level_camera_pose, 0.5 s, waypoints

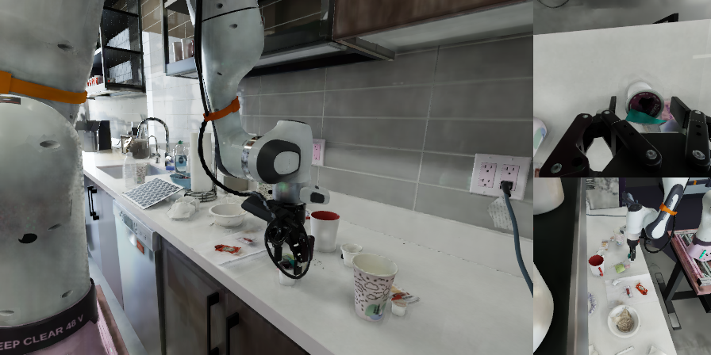R 61 349 621, 0 100 0, -60 0 80, 70. Camera 396, 1 21 98, 100 -3 0
R515587405500600500440500580070

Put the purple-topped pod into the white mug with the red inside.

R516589406500600499440500580033
